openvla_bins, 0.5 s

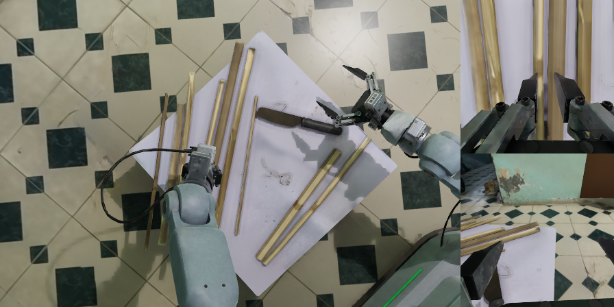R 229 -162 1274, -77 -57 30, 60 -80 2, 101. L -57 19 1368, 8 -29 95, 98 19 -2, 18. Camera 1407, 0 -4 -100

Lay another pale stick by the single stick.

128 128 128 128 128 128 255 124 127 136 128 124 127 44
